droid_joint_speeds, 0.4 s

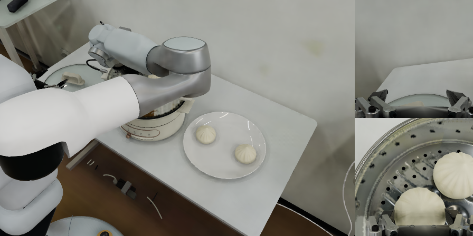R joints 23 74 -74 93 142 -12 66, 518 59 164, 42 7 -90, 18 -98 1, 72. L joints 108 -75 -33 -119 -5 -3 -20, 366 347 160, 94 27 -22, 22 -95 -23, 90. Camera -96 -581 966, 53 38 -76, 58 -81 0

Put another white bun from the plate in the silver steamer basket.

[-0.01, -0.01, 0.03, 0.00, 0.01, -0.03, 0.01, 0.00, 0.00, 0.00, 0.00, 0.00, 0.00, 0.00, 0.00, 0.00]
